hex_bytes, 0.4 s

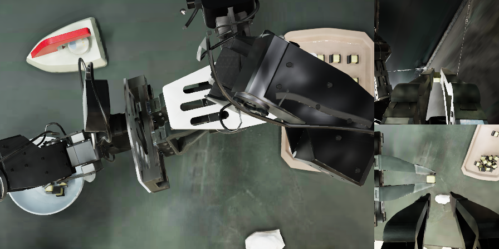R 57 592 61, 0 100 0, 98 0 22, 29. L 39 640 61, 93 -23 27, -15 45 88, 17. Camera 861, 0 100 7, 100 0 0

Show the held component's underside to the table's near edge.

8008008008008008008197C285585A993798E53F98
